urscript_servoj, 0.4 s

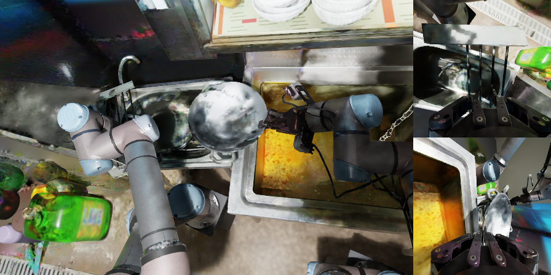R joints 108 -99 122 -125 -40 17, 302 151 203, -11 77 -63, -8 62 78, 6. L joints 136 -123 132 -111 -91 7, 127 618 142, 17 15 -97, -63 77 1, 36. Camera 0 1 1023, 23 33 -91, 41 -89 -22
servoj([1.8904, -1.7272, 2.1233, -2.1782, -0.6919, 0.2964]) # right
rq_move(237) # right
servoj([2.3691, -2.1515, 2.2975, -1.9406, -1.5868, 0.1204]) # left
rq_move(151) # left

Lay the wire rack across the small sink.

servoj([1.8491, -1.7499, 2.1315, -2.1145, -0.6838, 0.2335]) # right
rq_move(254) # right
servoj([2.2570, -2.2154, 2.3500, -1.9202, -1.5782, 0.0859]) # left
rq_move(255) # left
